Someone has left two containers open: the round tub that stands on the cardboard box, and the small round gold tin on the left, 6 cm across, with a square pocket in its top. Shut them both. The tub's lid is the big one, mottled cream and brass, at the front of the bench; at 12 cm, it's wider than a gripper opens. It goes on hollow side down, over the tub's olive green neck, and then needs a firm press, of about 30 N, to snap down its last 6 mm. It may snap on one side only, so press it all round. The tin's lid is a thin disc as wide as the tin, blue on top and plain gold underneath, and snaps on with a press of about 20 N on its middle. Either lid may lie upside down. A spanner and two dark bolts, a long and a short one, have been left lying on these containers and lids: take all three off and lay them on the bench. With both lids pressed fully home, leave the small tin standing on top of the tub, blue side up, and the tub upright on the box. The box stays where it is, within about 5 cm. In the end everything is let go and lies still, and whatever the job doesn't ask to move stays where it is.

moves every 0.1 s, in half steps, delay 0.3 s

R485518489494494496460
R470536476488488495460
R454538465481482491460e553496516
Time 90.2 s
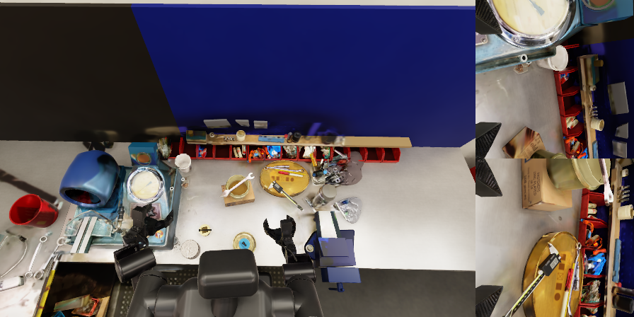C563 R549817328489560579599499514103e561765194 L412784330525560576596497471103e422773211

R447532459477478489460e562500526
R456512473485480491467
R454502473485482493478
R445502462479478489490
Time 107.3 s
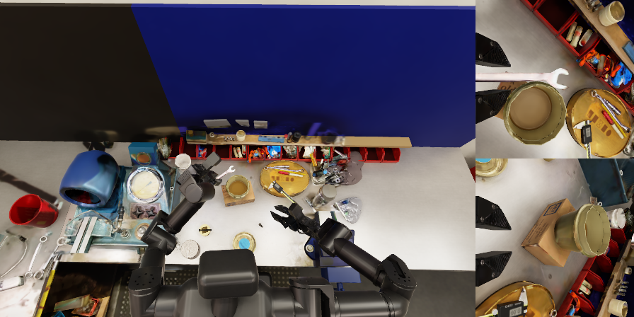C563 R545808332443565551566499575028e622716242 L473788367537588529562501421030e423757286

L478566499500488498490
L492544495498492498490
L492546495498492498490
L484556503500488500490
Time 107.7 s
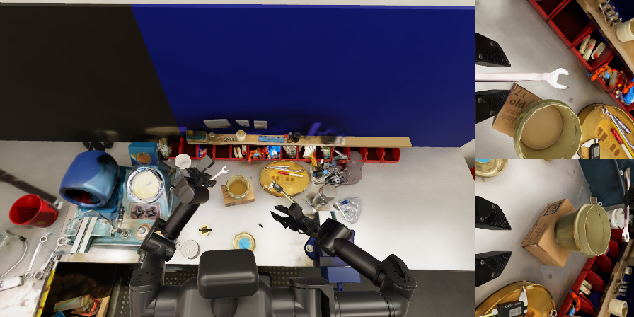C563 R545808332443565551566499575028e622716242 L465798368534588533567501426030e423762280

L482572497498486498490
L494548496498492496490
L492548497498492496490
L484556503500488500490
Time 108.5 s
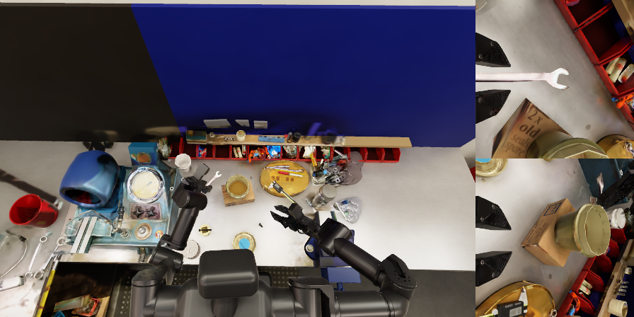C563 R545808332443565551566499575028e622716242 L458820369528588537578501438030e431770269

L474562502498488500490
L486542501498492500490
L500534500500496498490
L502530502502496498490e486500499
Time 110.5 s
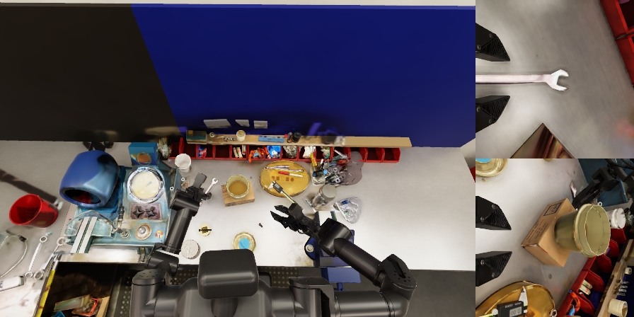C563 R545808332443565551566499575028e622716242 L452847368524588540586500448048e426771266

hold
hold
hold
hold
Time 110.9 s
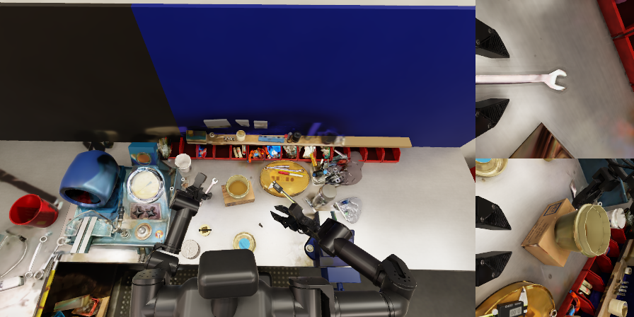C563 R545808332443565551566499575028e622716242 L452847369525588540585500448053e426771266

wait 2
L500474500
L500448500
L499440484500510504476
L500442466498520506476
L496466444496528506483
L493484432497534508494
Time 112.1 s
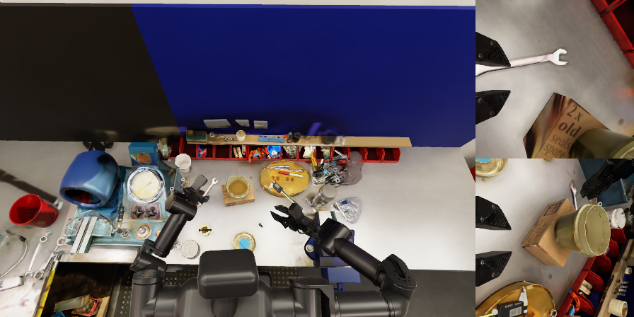C563 R545808332443565551566499575028e622716242 L453833358529590533573502431031e412769263

L495496454498522506500
L498490436497532508500
L495496450496522506500
L491496453496522506500
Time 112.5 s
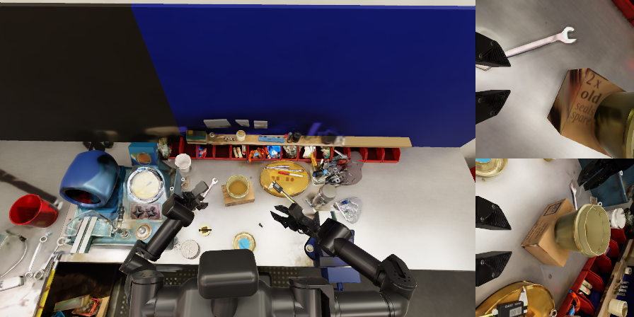C563 R545808332443565551566499575028e622716242 L453831348531592525559503419030e403766260

L498490436496532506500
L495494454498522506500
L493494452496522506500
L498490440494530506500
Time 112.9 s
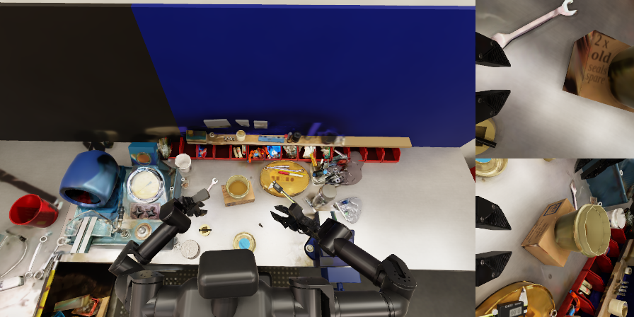C563 R545808332443565551566499575028e622716242 L453829337531593517542503409030e395762258

L495492456498522506500
L494494464498518506500
L497494462498520504500
L498494466498518504500
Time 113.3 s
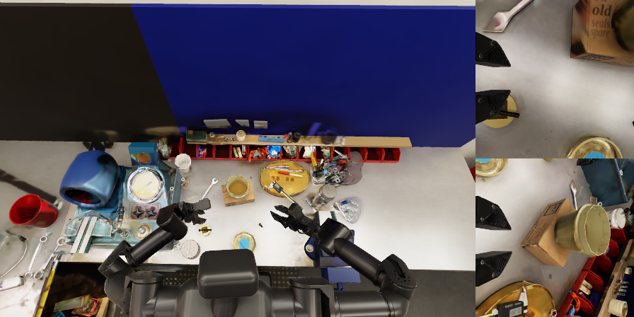C563 R545808332443565551566499575028e622716242 L453827327530595509524502403030e387757256

L496494472498514504500
L499496478498510504500
L497496484498508502500
L499496486500508502500
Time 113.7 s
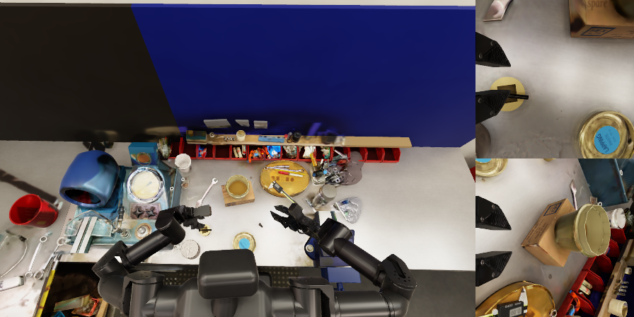C563 R545808332443565551566499575028e622716242 L453826319528596504512501401030e383753255

L497498488500506502500
L499498486498506500500
L499498488498506502500
L499498488498506502500
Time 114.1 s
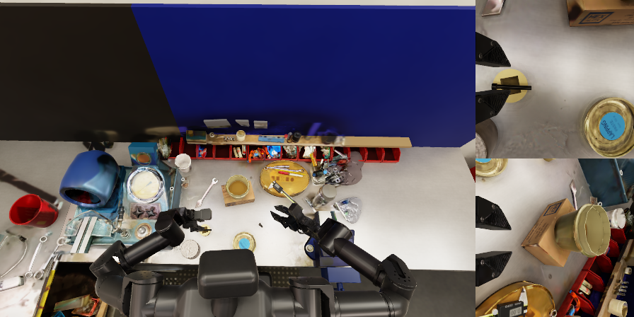C563 R545808332443565551566499575028e622716242 L453825316527596502506501400030e382752255

L499498492
hold
hold
hold
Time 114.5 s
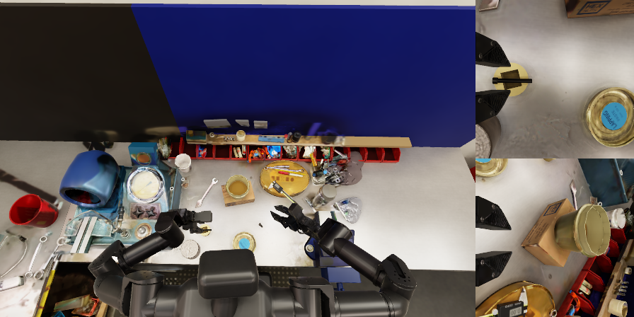C563 R545808332443565551566499575028e622716242 L453825314526597500502500400030e381751255

hold
L506524498
L514544497
L510536493
L506530496
L504534500
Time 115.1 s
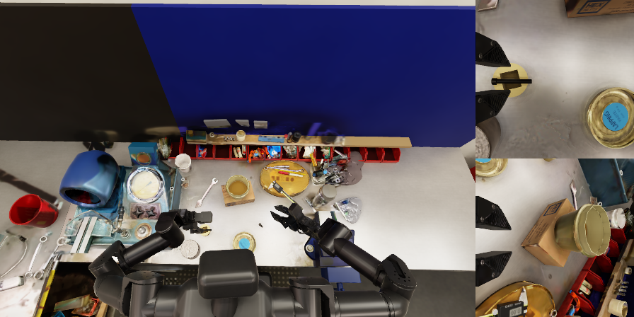C563 R545808332443565551566499575028e622716242 L453827314526597500501500400030e381751255

L504534498
L504528498
L502522500
L502518498
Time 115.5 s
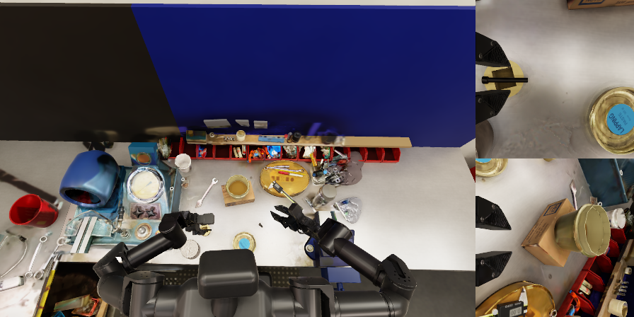C563 R545808332443565551566499575028e622716242 L455834313526597500501500400030e384754254

L500514500
L500514500
L500514500
L500514498
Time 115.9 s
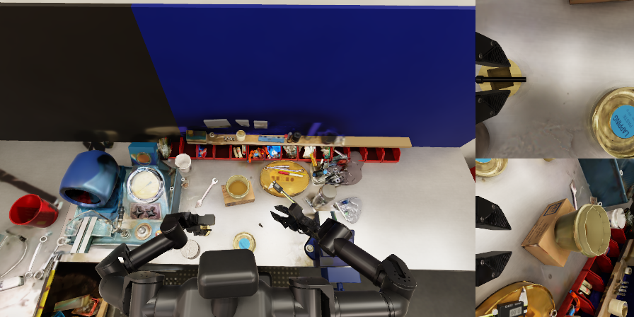C563 R545808332443565551566499575028e622716242 L455838313526597500501500400030e385755254

L500514498
L500510498
L502504498500500500470
L502502500500500500470
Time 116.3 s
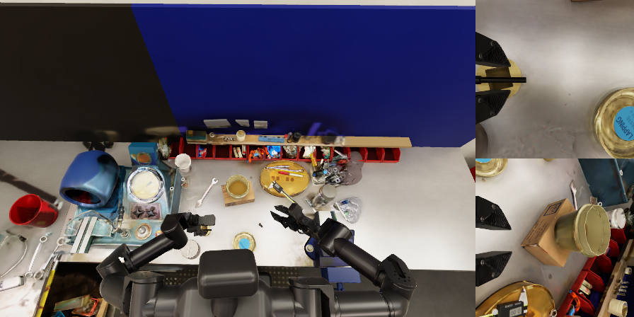C563 R545808332443565551566499575028e622716242 L455840313526597500501500400030e385756254

L502502500500500500480
L500502500500500500493
L500502500500500500493
L500502500500500500493
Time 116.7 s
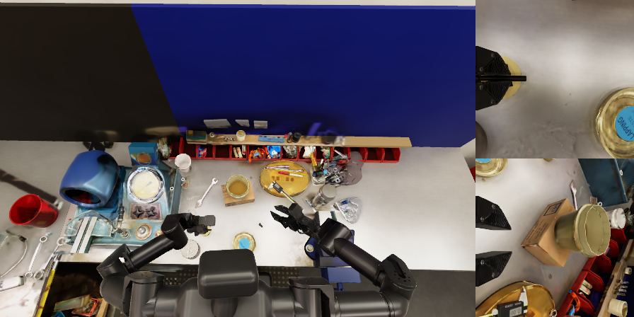C563 R545808332443565551566499575028e622716242 L455841313526597500501500400007e385756254

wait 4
L498476500
L498452500
L503462520
L506486536
L514504553
L519512567
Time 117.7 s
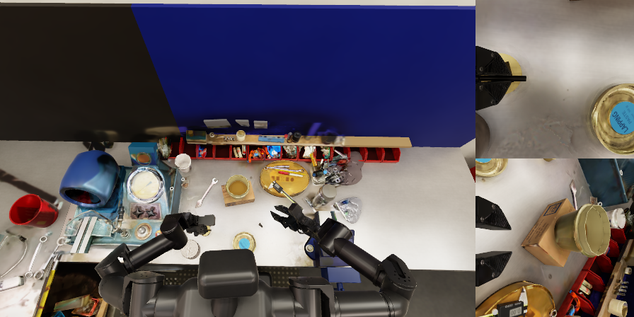C563 R545808332443565551566499575028e622716242 L455836313526597499501499400008e385755255

L519512573
L519508575
L519502571
L516498563
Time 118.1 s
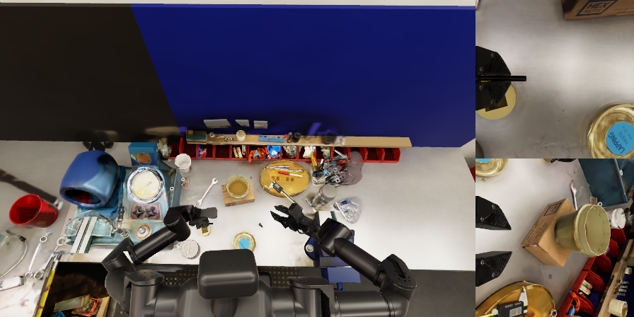C563 R545808332443565551566499575028e622716242 L457838323526597499501499400008e390757261

L513498549
L510508533
L508516524
L505516518
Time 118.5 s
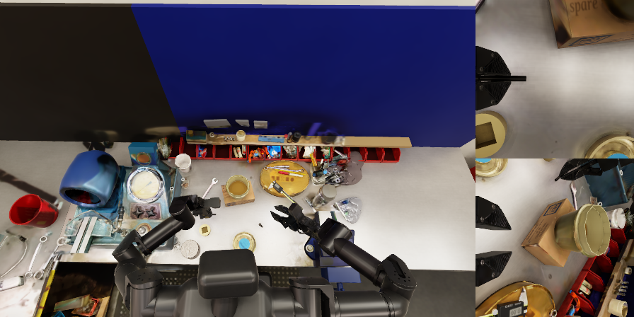C563 R545808332443565551566499575028e622716242 L461840335526597500501499400008e397758268

L505512514
L505508512
L503508508
L502508504
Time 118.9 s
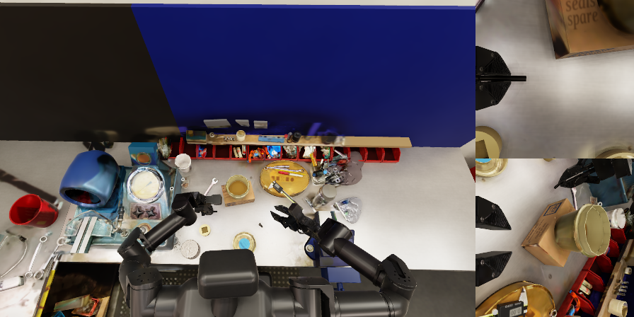C563 R545808332443565551566499575028e622716242 L462843339526597500501499400008e400759271

L502508502
L502508500
L502510500
L502506500500500500519
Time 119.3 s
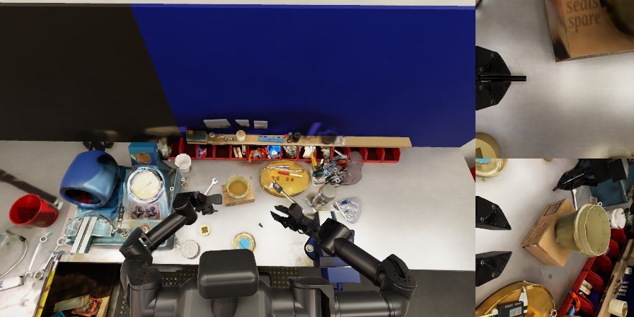C563 R545808332443565551566499575028e622716242 L462846340526597500501500400008e402759272

L502500498500500500519
L500500498500500500516
L500498500500500500506
hold
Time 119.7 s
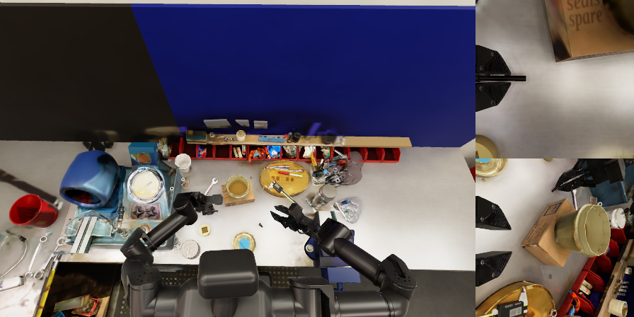C563 R545808332443565551566499575028e622716242 L462847340526597500501500400015e403760272

hold
hold
hold
hold
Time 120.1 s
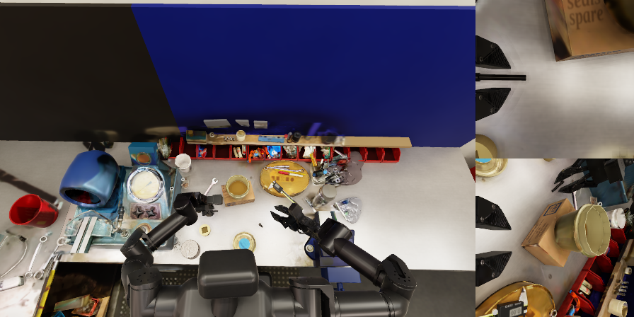C563 R545808332443565551566499575028e622716242 L462847340526597500501500400025e402760272

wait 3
L500478500
L500456500
L515452491502496498540
L529456480502492498540
L547480459502490496538
L555500450502488496520
L558510442498488496510
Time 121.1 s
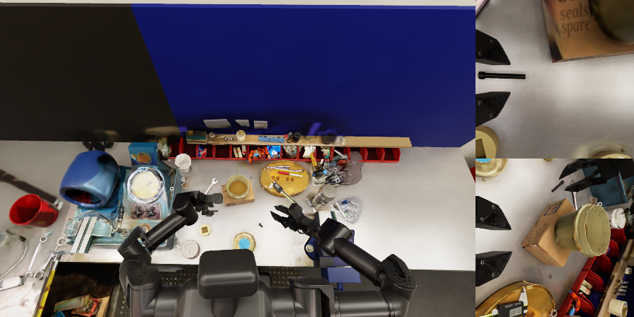C563 R545808332443565551566499575028e622716242 L464839339526597501504500400044e401759271

L558502444498488496500
L560496444500486496500
L560492444500486494500
L562494440500488494500
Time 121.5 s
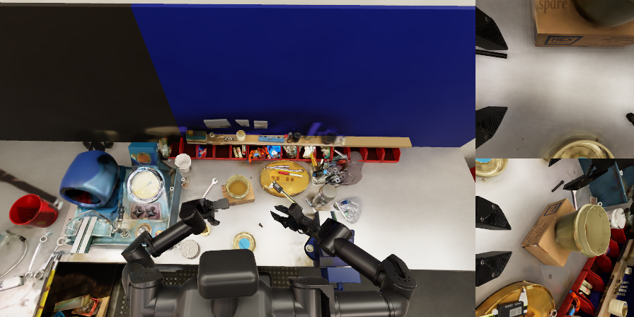C563 R545808332443565551566499575028e622716242 L473838330527596505514501401073e404763267

L560494442500488496500
L562492440498488496500
L562490444500488494500e553530460
L562490444500488494500e557530454
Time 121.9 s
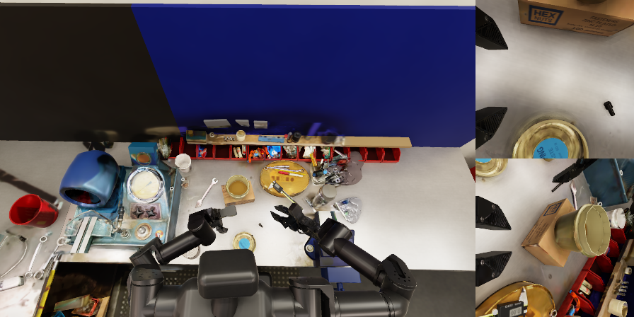C563 R545808332443565551566499575028e622716242 L483836321528596509525502403074e411769262

L564496434496486494500
L560494442498488494500
L554496444498490496500
L543502449496490496500e564514434
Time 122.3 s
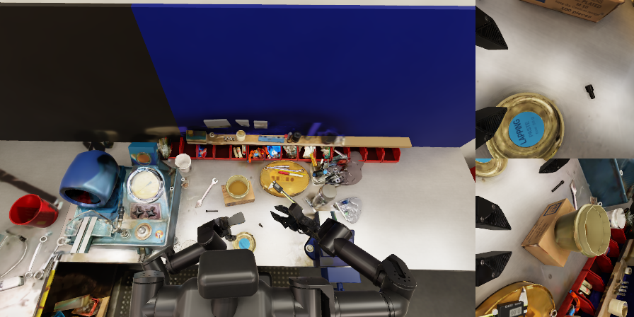C563 R545808332443565551566499575028e622716242 L493834311529595513535502406074e421774254

L539504455494492496500
L528502468496494498500
L517502481
L515502481498498498500
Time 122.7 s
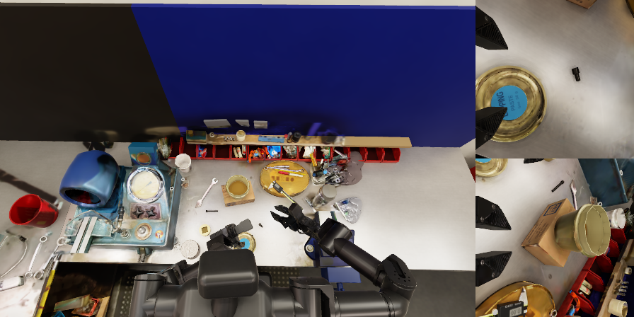C563 R545808332443565551566499575028e622716242 L502832303530594516542502409074e433777243

L513502485e529500460
L513500485500496500500e533500456
L513506479496494498500
L511504483
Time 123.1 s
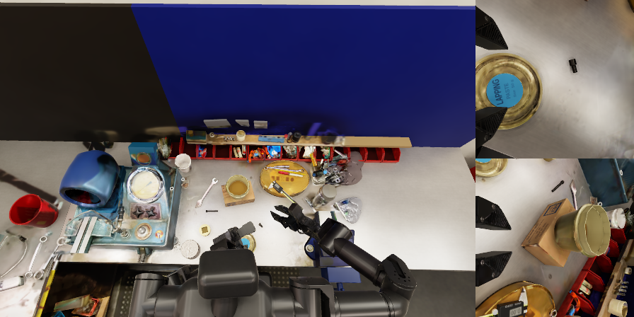C563 R545808332443565551566499575028e622716242 L506831300530594516544501410074e437778239

L507502487
Re500500500 L505500492e509498489
Re500500500 L504500496e504500500
L506504494498498500500
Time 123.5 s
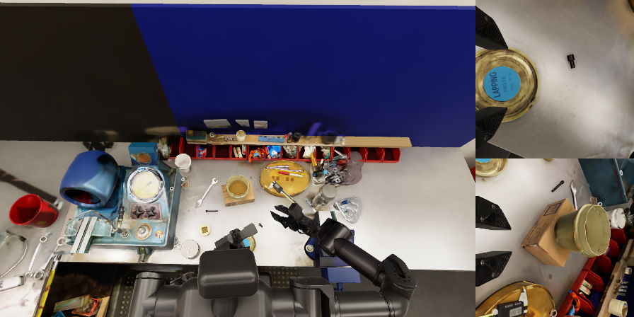C563 R545808332443565551566499575028e622716242 L508832297530594516547500412074e442778233

Re500500500 L504502498e502500500
L506500496
hold
hold
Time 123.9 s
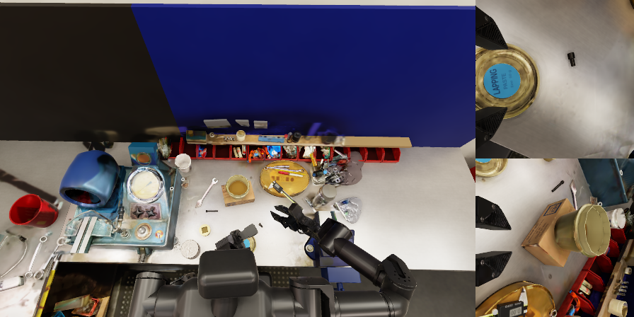C563 R545808332443565551566499575028e622716242 L508832296530594516547500412074e442778233

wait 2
L502508500500504500500
L500516500500510500500
L498534498500518500500
L496544498500522500500e481500487
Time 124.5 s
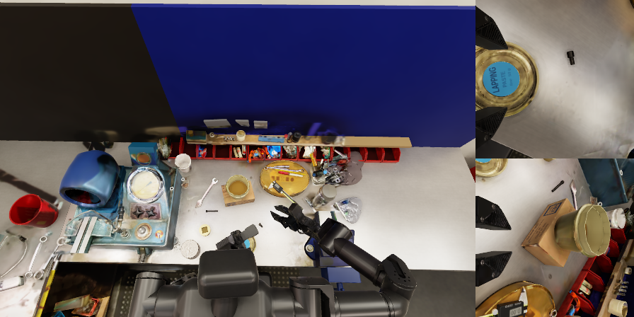C563 R545808332443565551566499575028e622716242 L509832296530594516547500412074e442778232

L492532497498514502500e487500491
L492528497
L496528498500504500500
L496526496
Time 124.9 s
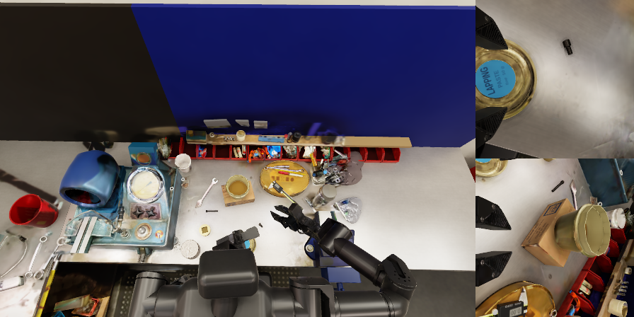C563 R545808332443565551566499575028e622716242 L510837296533594512535500406074e440778231

L494522498
L498518498498502500500e489502513
L500512498e487502517
L494508504
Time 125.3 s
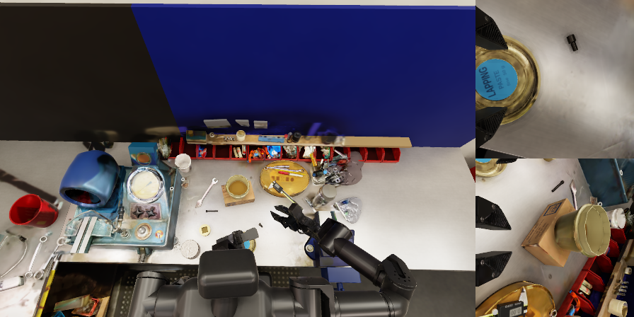C563 R545808332443565551566499575028e622716242 L510842296533594512533500405074e439778230

L496510500
L498514498
L498516498
L498510498e491500511
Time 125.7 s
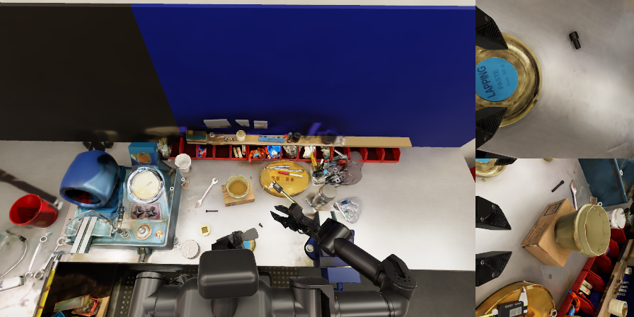C563 R545808332443565551566499575028e622716242 L510844296533594511532500405074e438778232

L498504498500500500460e491500513
L496498504502500502460
L500498502500500500460
L502500502500500500460
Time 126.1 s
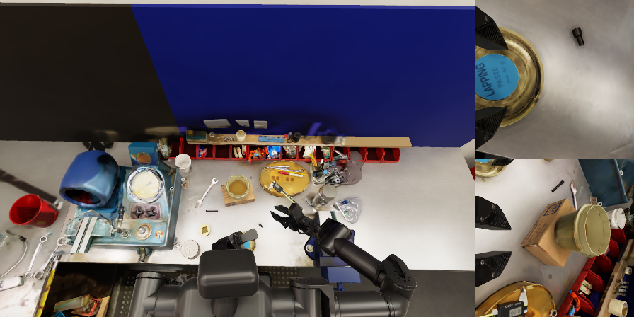C563 R545808332443565551566499575028e622716242 L510847296533594510532499405069e437778232

L502500500500500500460
L500500500500500500460
hold
hold
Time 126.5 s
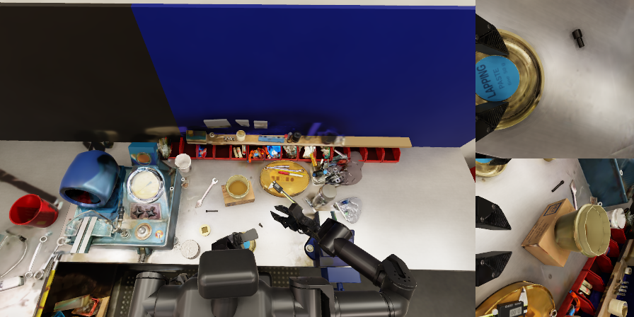C563 R545808332443565551566499575028e622716242 L509847296533594511532500405061e437778233

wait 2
L500476500
L500452500
L481436509502496500490
L457436515502492500490
L439462520502488500490
L431488521502488500490e470498470
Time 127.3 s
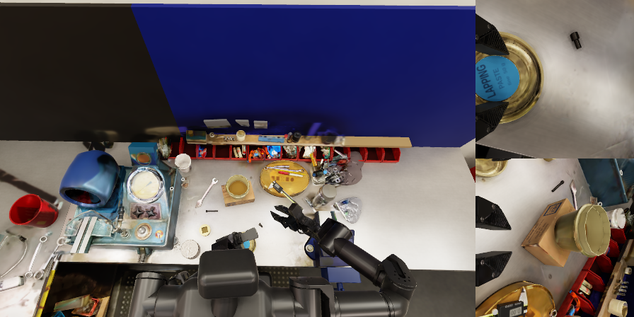C563 R545808332443565551566499575028e622716242 L508840295532594510533499406061e435778234

L425500515500486500490e475498454
L446506502498488500490
L446504504498488500490
L437500510500488500490
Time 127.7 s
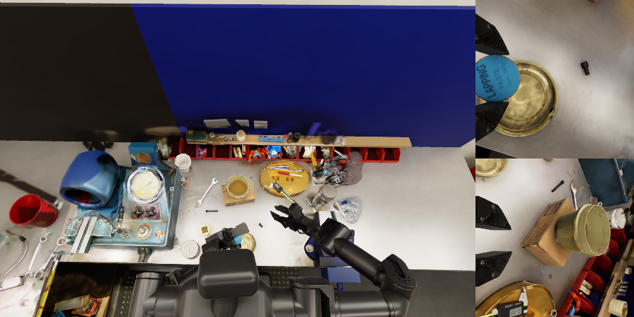C563 R545808332443565551566499575028e622716242 L496833300531594515540501409061e429778235

L425500515500486500490
L446502508498488500490e496496468
L447502510500488502490e500496466
L440504506498486498490
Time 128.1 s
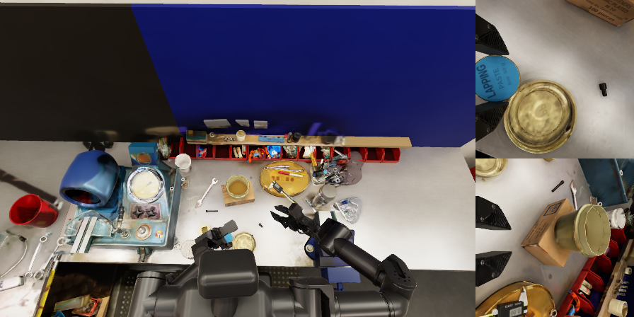C563 R545808332443565551566499575028e622716242 L484833302530594517548500412061e424777229

L427500511498486500490
L443500510500490502490
L447500510500488500490e495496480
L443500510500488500490e497496478
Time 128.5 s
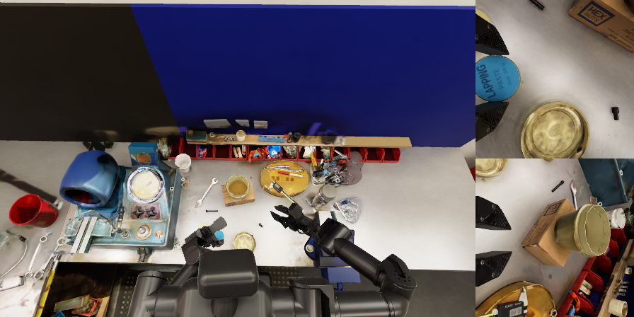C563 R545808332443565551566499575028e622716242 L472833305529594519556500417061e422776224

L444502508498488500490
L456502505498490500490
L464500506500492500490
L472500504
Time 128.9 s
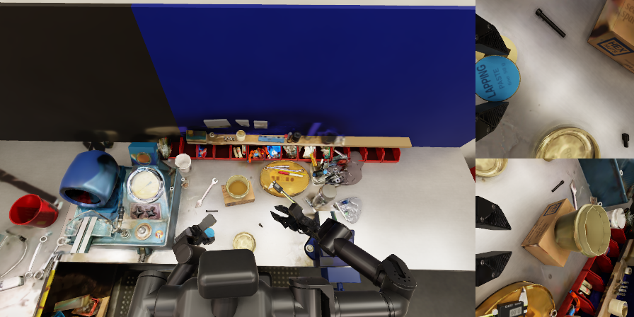C563 R545808332443565551566499575028e622716242 L461833307527594522562500422061e419775221

L476500504500496500490
L478500503
L482500503500496500490
L484500501
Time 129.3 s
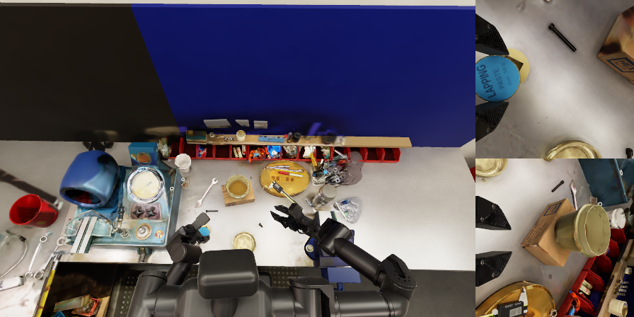C563 R545808332443565551566499575028e622716242 L454833308526594523566500425061e418774220

L488500501
L488500503500498500490
L488500503
L490500501500496500490
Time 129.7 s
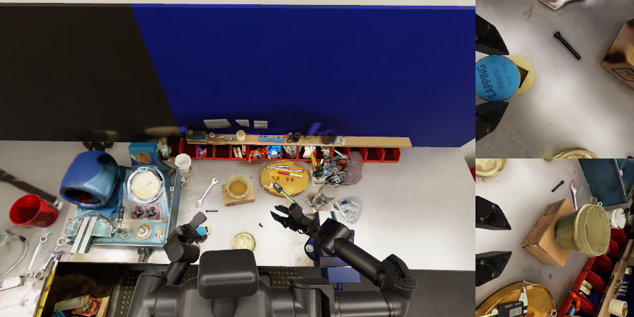C563 R545808332443565551566499575028e622716242 L451833309525594523567500426061e417774219

L494502498
hold
hold
hold
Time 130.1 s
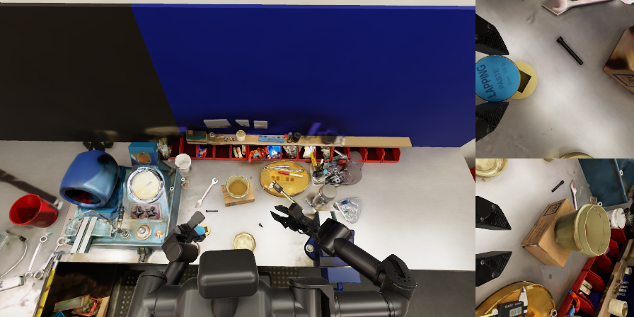C563 R545808332443565551566499575028e622716242 L449833310525594524569500427061e417774219

hold
L515512513
L530522524
L527516518
L519518515
L517526513
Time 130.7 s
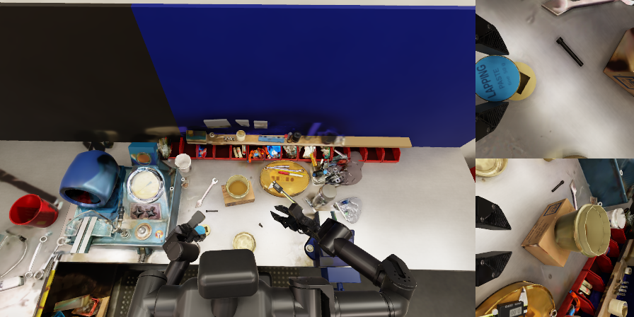C563 R545808332443565551566499575028e622716242 L450835311524594524569500428061e418774220

L513518507
L504514502e492500507
L500516500e488498503
L496518496
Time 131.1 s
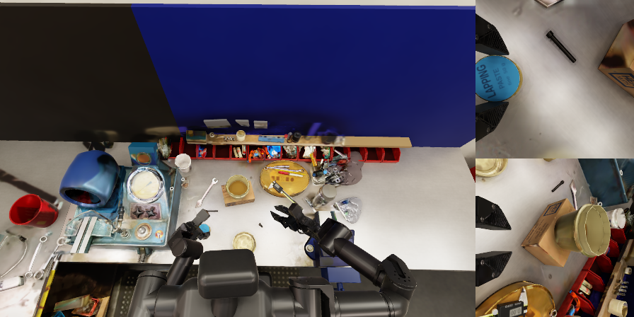C563 R545808332443565551566499575028e622716242 L454839314525594524569500428061e422776222

L498520494
L495518490
L495518488
L497514492e486498503
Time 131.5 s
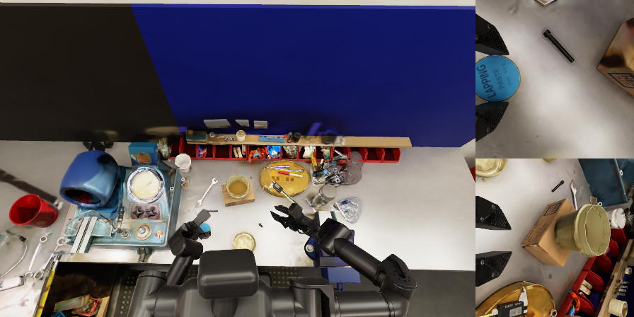C563 R545808332443565551566499575028e622716242 L455841315525593525569501428061e421776223

L497514492e486498503
L495512488
L495508490
L495504492
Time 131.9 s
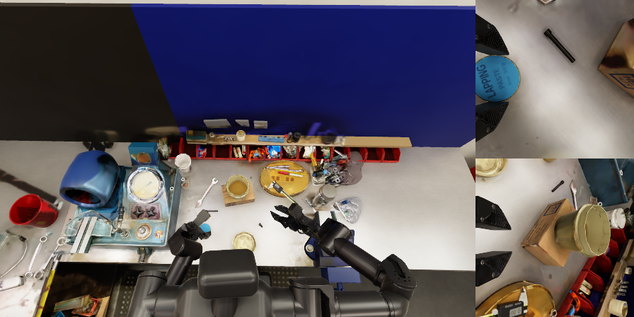C563 R545808332443565551566499575028e622716242 L455842315526593525569501428061e421775223

L498500494
L500496498
hold
hold
